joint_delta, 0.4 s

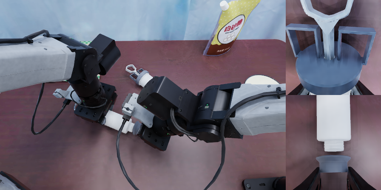R joints 63 95 51 -16 -1 0, 168 35 46, 21 46 -86, 90 -43 -1, 32. L joints -33 95 56 -50 7 -98, 219 141 34, -5 -11 -99, 90 -43 0, 43. Camera -11 56 535, 50 -5 -86, -6 -100 2

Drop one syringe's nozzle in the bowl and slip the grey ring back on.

R499508509497501499490 L494514489522498493489
